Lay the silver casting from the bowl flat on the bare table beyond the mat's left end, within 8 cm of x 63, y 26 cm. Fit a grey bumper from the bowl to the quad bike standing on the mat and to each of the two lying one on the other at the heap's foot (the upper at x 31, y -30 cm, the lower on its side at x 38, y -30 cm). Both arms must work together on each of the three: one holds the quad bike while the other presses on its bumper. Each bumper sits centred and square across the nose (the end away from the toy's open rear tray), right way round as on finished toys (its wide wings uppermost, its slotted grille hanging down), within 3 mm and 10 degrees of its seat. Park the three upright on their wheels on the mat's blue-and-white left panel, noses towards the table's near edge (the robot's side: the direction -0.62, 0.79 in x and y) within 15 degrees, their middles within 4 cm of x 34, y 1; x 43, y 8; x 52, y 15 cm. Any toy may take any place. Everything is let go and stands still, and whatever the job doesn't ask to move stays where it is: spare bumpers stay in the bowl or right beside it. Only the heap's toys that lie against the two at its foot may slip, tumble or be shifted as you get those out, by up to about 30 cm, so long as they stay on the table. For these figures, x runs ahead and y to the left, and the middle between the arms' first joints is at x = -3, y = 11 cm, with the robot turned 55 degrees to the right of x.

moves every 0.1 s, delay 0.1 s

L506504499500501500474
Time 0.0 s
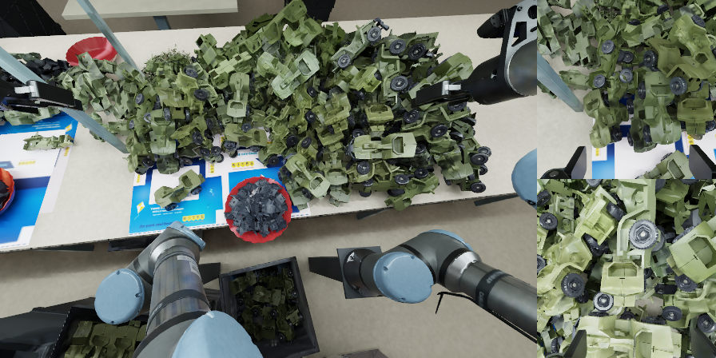C568 R598589334499589546600498506087 L393585322498587549600498508087

L511507498500502500474
L527518494501506499474
L541527491501509498490
L560539487501513497484
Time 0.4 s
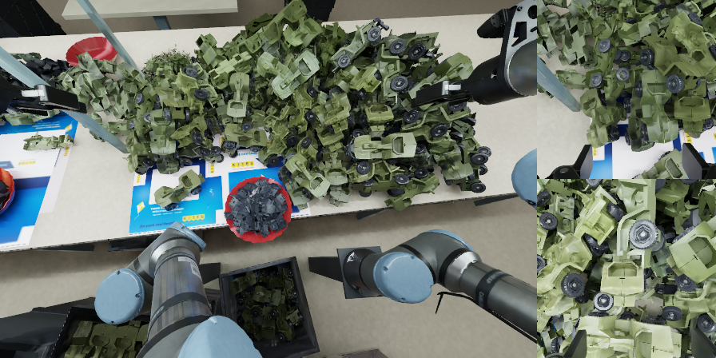C568 R598589334499589546600498506087 L395587322499587549600498506071

L575549484501517497500
L586557482502519496500
L593561480502520496500
L596564479502521496500
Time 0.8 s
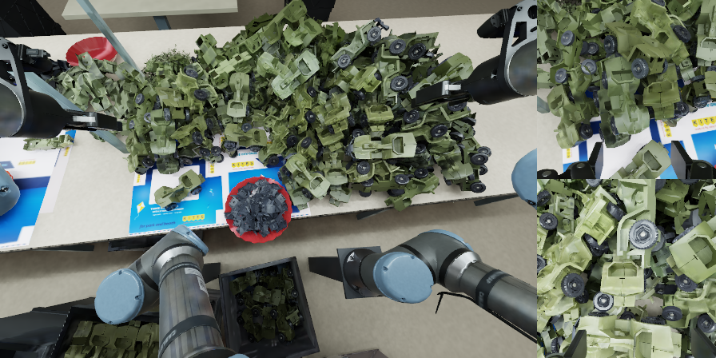C568 R598589334499589546600498506087 L412597318508587550600495493061

L598565478502521496500
L599565477502522496500
L599565477502522495500
L599565477502522495500
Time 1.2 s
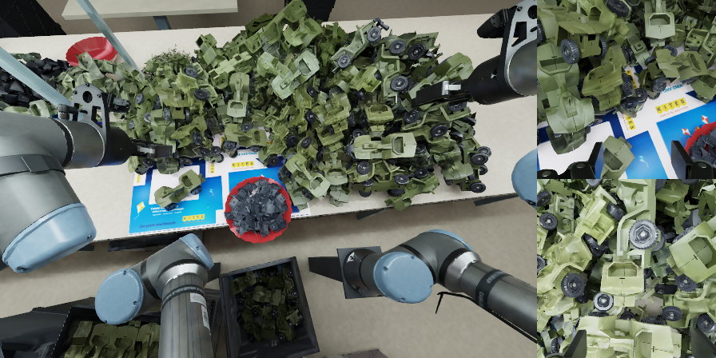C568 R598589334499589546600498506087 L436613314519585549597492476062

L599565476502522495500
L599565476502521495500
L599566476501521496500
L596570476501521496500
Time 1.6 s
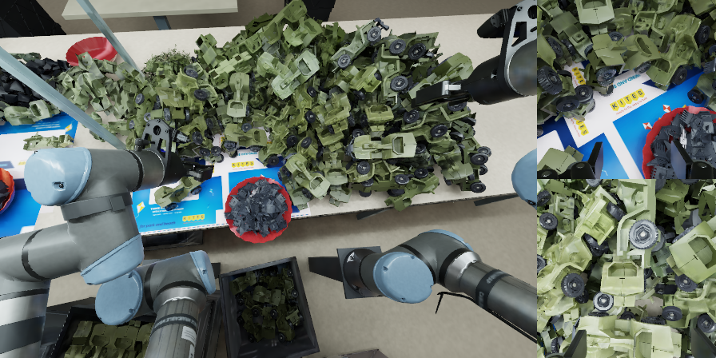C568 R598589334499589546600498506087 L460628309531583546590489458062

L592574476501520496500
L572577480501515497500
L551579484501511498500
L531567489501506499500
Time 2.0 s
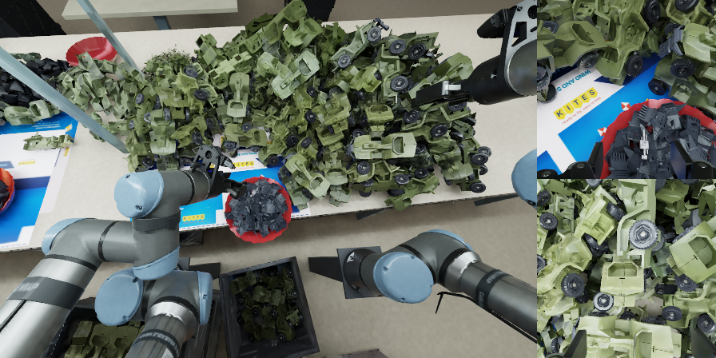C568 R598589334499589546600498506087 L481646305541582541582487444062

L516554493500504499500
L508535495
L503521497
L502511498
